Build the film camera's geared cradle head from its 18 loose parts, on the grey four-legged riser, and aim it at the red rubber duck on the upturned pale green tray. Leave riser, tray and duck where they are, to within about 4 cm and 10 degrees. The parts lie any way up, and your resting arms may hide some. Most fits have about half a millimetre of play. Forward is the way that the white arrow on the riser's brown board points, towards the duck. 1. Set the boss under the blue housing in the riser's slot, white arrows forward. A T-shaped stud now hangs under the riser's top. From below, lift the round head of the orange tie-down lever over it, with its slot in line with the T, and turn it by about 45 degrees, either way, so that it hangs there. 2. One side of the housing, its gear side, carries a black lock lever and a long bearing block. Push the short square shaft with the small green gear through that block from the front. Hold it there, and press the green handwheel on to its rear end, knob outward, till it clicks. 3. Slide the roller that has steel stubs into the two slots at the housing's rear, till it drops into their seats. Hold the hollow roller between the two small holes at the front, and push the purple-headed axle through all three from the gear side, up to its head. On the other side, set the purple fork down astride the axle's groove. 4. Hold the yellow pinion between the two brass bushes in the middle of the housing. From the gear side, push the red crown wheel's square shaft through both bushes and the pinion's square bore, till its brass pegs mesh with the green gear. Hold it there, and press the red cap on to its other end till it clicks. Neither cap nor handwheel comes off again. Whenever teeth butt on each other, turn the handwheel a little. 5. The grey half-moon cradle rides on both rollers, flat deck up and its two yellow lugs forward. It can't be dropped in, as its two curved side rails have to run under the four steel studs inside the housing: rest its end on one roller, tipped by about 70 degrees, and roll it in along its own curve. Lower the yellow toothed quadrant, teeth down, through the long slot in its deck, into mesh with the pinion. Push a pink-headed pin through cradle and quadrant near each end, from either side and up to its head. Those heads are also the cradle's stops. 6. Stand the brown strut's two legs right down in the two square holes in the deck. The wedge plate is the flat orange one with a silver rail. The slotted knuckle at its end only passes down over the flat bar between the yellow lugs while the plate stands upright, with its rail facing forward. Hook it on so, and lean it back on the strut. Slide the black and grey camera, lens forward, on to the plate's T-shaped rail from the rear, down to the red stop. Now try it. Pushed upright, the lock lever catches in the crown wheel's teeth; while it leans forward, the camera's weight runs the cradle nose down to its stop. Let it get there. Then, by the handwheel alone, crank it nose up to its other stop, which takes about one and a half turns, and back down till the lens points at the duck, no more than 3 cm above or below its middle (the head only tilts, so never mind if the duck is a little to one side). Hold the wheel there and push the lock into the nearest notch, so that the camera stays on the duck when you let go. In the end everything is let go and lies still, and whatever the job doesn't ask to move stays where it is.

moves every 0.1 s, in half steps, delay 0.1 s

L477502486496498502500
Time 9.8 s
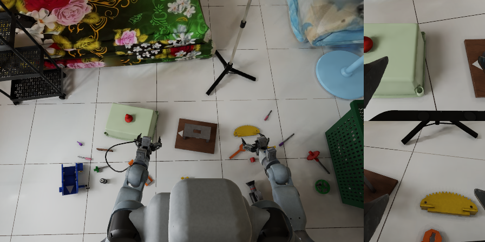C571 R598826345476558578595499530102e620757200 L461823343508559581599503487102e432768195

L454504470494494506500
L422504450487490509500
L403508434483488509500
L387504431485486513500e459446459
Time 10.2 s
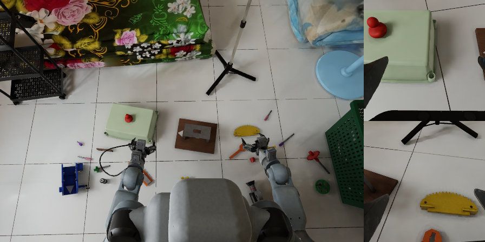C571 R598826345476558578595499530102e620757200 L447824334501565576600507493102e429762190

L387506427483486513500e457442461
L389506427483488513500
L387506429483486513500
L385508427481486513500
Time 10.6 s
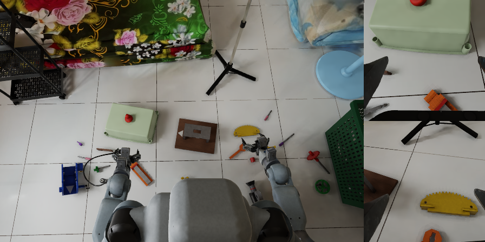C571 R598826345476558578595499530102e620757200 L428826321490573568599514500102e423753183

L385506427483486513500e458438477
L385506427483486513500e449432482
L385510425481488513500
L385510425481486513500
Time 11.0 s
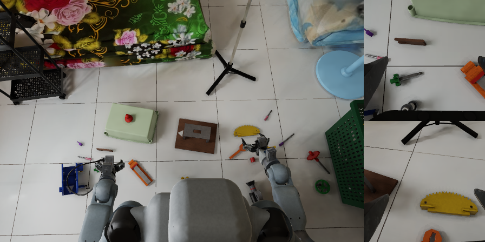C571 R598826345476558578595499530102e620757200 L405827307477579557597522508102e417742178

L383510425481486513500
L385510425481486511500e454438498
L382510425483486513500e447432506
L380510424481488515500
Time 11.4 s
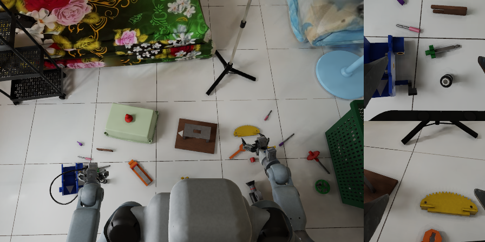C571 R598826345476558578595499530102e620757200 L380829292465583542594532514102e410732177

L384514423481486513500
L395512436483488511500e463458515
L406514441485488509500e456454523
L432520469491494507500
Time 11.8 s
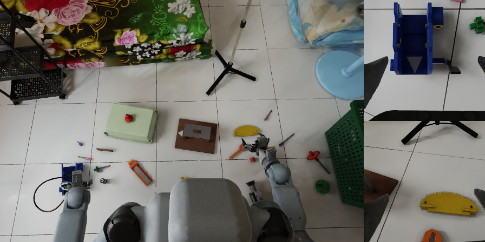C571 R598826345476558578595499530102e620757200 L362832280457585530590540518102e405725179

L461532489
L486522501e476492524
L494508500e481486515
L496502496
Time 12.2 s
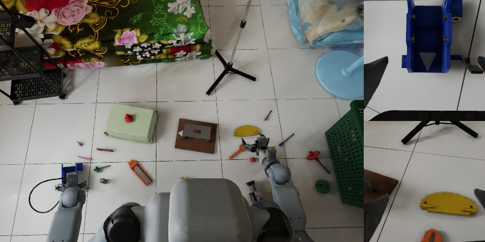C571 R598826345476558578595499530102e620757200 L355836278454585528589542519102e400722183

L498504494
hold
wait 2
L485524511
L472548522
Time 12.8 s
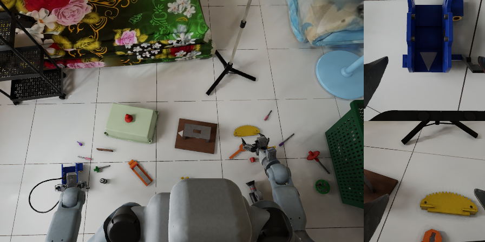C571 R598826345476558578595499530102e620757200 L354837278454585527589542519102e398722184

L474542520e462502553
L475544518e457496559
L470550520496502500500
L477538508
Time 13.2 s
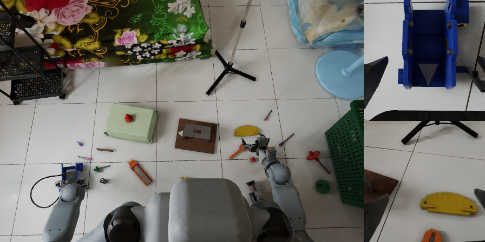C571 R598826345476558578595499530102e620757200 L349846283455585527589542518102e392723194

L479530514
L483532517e483508541
L483528515e481502541
L483522509
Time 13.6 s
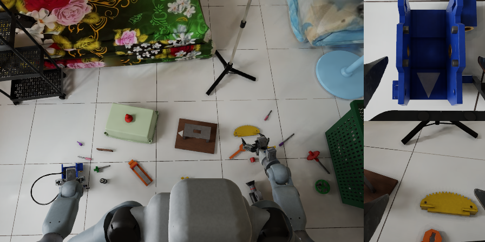C571 R598826345476558578595499530102e620757200 L345852286455585527589541518102e389726201

L488522503
L489518507
L494512506
L494510506e490496519
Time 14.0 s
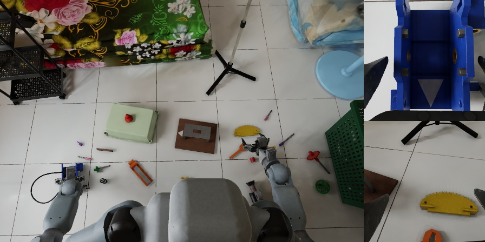C571 R598826345476558578595499530102e620757200 L343856287455585526589542518102e388728205

L494512504e490496521
L492510503
L496510502
L496508504
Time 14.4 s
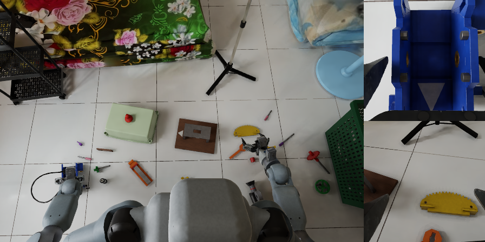C571 R598826345476558578595499530102e620757200 L342858288455585526589542518102e387728207

L498506502500500500469
L500504500500500500469
L502502500500500500478
L502502500500498500487
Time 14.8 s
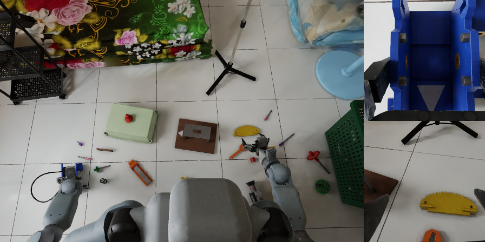C571 R598826345476558578595499530102e620757200 L341859288455585527589542518084e387729208

L502502500500498500487
L502502500500500500487e496496504
Le496494504
hold
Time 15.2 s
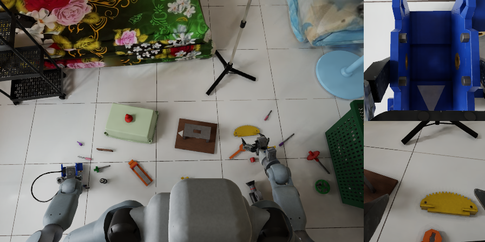C571 R598826345476558578595499530102e620757200 L341859288454585526589542518084e387729208

hold
hold
R489514487498514502475 L502484498
R478526472494528502475 L502466498
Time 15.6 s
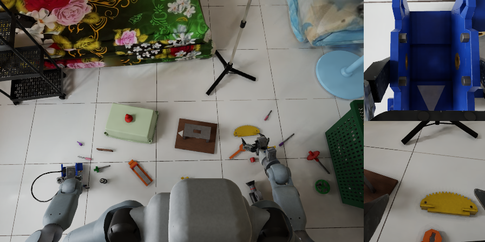C571 R598827345478558578596499528099e617758199 L342859288455585526589542518084e386728209

R450546448490546505482 L517442539502504496490
R441552439490560505495 L536430579507508492490
R423560432489564509500 L571434598509516485490
R427560434489564509500e351530482 L593448590508520481490e477450532
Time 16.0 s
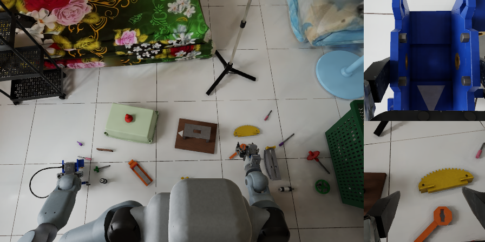C571 R592837334507563577600501490078e594766191 L347849295460587528592537516084e384721210

R431560436489562509500e376522500 L606458578508522479490e479454534
R432562441487558507500 L610460577510524479490
R454538468494532506500e456516519 L567474547507514489490e493484513
R476514494498506504500e523508514 L520486522504504496490e497492508
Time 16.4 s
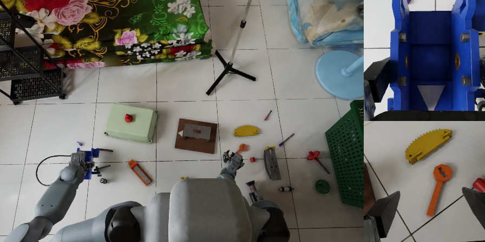C571 R580848322535570563586503449078e569770190 L367842309478590537597522503084e380713214

R504500502e541504509 L496494506e500498502
R479518484498518500500 L546484532505512490490
R481518484498520500500e485512517 L546482534505512492490e497494510
R477514492498506504500e519510516 L524484526504506496490e498498506
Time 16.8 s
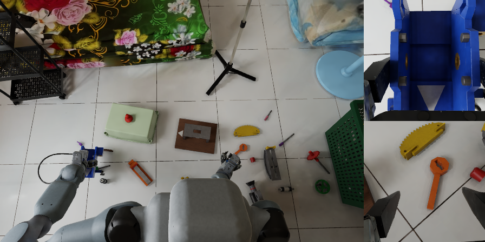C571 R578850319540570559581502442078e571772192 L373841311484591538598518499084e380712216

R504498504e541506513 L497494510e500500502
R498498504e535504513 L497494508e500500502
R498498504e535504513 L499494508e500500502
R481518482496520502500 L548482534505512490490
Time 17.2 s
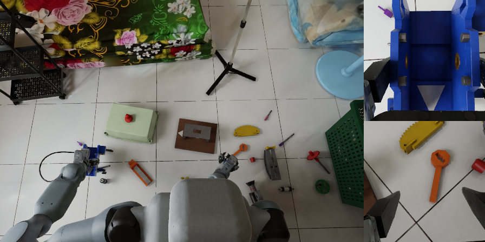C571 R577851319540571558580503441078e575773195 L374840312485591539599517498084e379712216

R481518482496520502500e484514523 L547482536505512490490e497496514
R478512496e520510522 L524484526504506496490e498500506
R504500504e541506517 L497492512e500502500
Re535504517 L499494510e500500500
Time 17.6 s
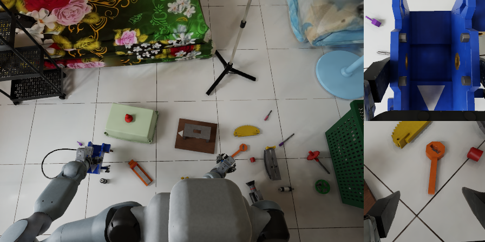C571 R574854316545573552575502433078e576775199 L380839315491591540599513493084e379711218

R481520484498516500500 L548484534507512492490
R483520485498516500500e490514525 L550484532505512490490e495494516
R482512495e520510526 L528486524504506494490e497496508
R487520487496516500500 L548482534505512492490
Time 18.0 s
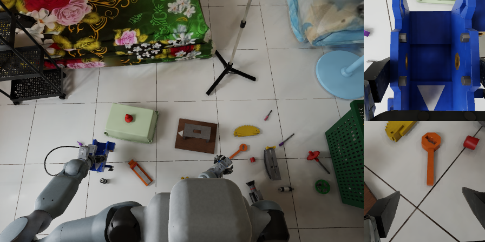C571 R572857314548573548569502428078e576777203 L386837318497591542599509488084e378710220

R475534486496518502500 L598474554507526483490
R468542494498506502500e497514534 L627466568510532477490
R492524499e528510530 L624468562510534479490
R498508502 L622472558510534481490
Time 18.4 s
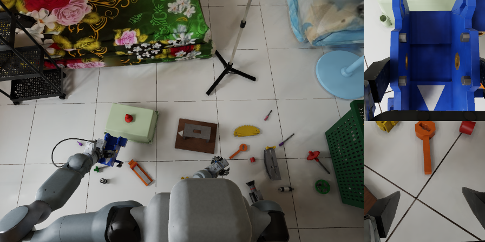C571 R568862311551574543563501423078e575779208 L405834326516588544596497471084e377709228

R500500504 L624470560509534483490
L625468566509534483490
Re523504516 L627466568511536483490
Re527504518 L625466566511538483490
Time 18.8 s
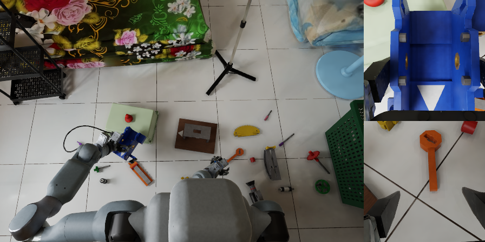C571 R568863312551574543564501423078e577780210 L429830335537584540584489447084e380723231

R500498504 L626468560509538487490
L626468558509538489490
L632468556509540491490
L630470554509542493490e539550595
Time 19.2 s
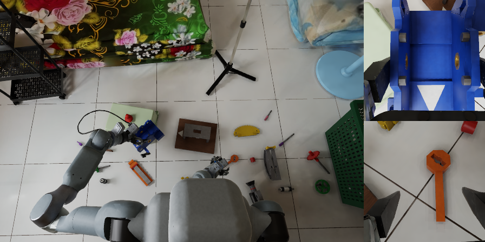C571 R568863312551574543564501423078e580780212 L454826344554579530564485424084e386739242

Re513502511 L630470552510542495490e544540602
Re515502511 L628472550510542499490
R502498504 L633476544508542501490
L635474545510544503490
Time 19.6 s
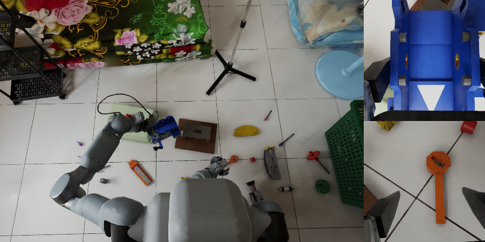C571 R568863312551574543564501423078e582780213 L479824352561577516537489408084e396748262

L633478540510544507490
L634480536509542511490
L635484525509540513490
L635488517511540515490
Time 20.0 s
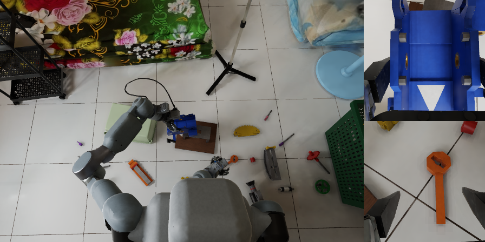C571 R568863312551574543564501423078e582780213 L505822358558581501508496400084e412751284

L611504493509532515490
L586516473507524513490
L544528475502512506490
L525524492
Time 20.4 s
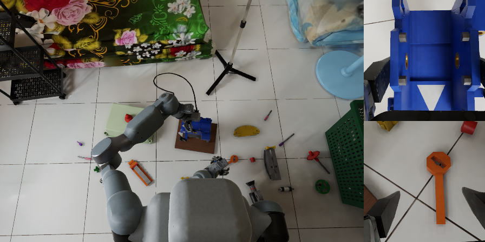C571 R568863312551574543564501423078e582780213 L525825356549587494488500401084e426751297

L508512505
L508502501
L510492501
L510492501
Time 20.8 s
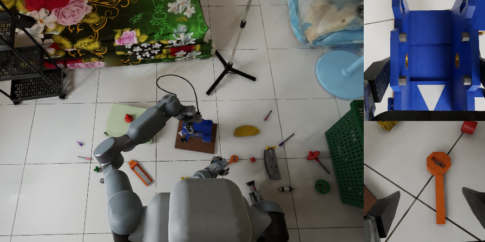C571 R568863312551574543564501423078e582780213 L526828355549587494487500401084e428752297

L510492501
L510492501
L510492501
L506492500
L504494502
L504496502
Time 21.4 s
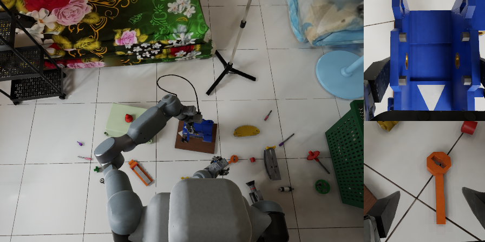C571 R568863312551574543564501423078e582780213 L527828355549587494487500401084e429752297

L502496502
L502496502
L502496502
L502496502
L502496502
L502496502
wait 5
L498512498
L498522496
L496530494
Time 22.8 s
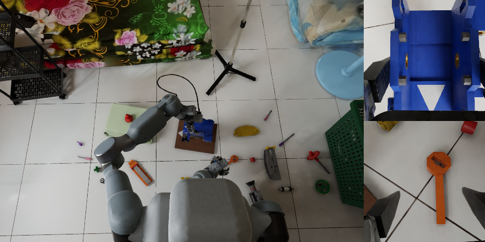C571 R568863312551574543564501423078e582780213 L527828356550587494487501401084e429752297

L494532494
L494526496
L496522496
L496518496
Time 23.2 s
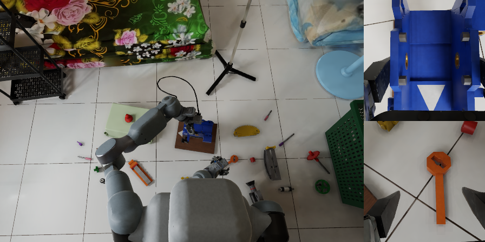C571 R568863312551574543564501423078e582780213 L527832355550587494487501401084e429753296

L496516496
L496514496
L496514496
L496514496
